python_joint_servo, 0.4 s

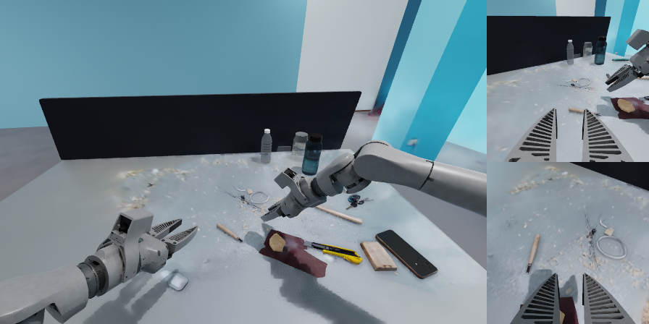R joints -21 -61 -58 -118 68 -56 3, 400 -71 77, 38 48 -79, 79 -61 0, 43. L joints 119 19 -24 -160 -20 47 -23, 266 184 169, 81 -39 -45, -45 -89 -4, 48. Base. Camera -119 25 607, 86 -1 -51, -2 -100 -1
right.servo_j([-0.374, -1.066, -1.016, -2.052, 1.188, -0.971, 0.056])
right.gripper.move(0.043)
left.servo_j([2.071, 0.334, -0.420, -2.795, -0.354, 0.821, -0.393])
left.gripper.move(0.048)
base.move(0.000, 0.000, 0.000)

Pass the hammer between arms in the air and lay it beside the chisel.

right.servo_j([-0.342, -1.144, -1.041, -1.993, 1.087, -0.914, 0.241])
right.gripper.move(0.044)
left.servo_j([1.976, 0.464, -0.413, -2.748, -0.352, 0.859, -0.455])
